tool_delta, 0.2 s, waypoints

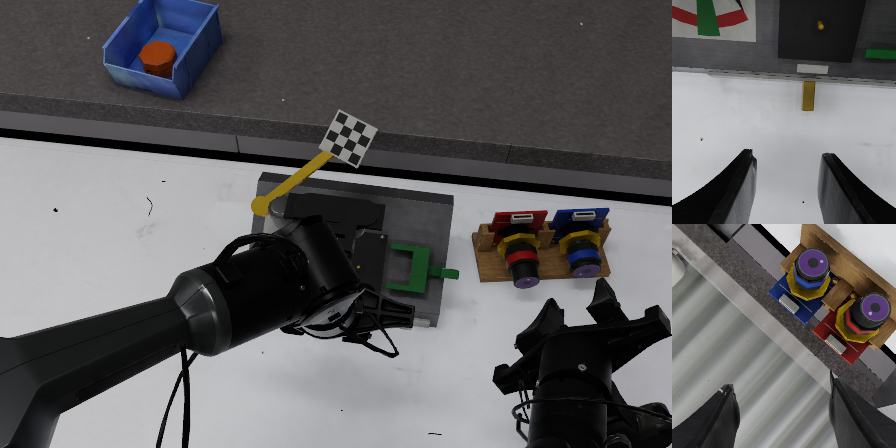R 230 604 338, 31 35 88, -72 70 -3, 46. L -5 646 349, 5 93 35, 99 0 -16, 32. Camera 758, 0 81 58, 100 0 0

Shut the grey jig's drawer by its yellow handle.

R502506502498501498501 L500500500500500500501
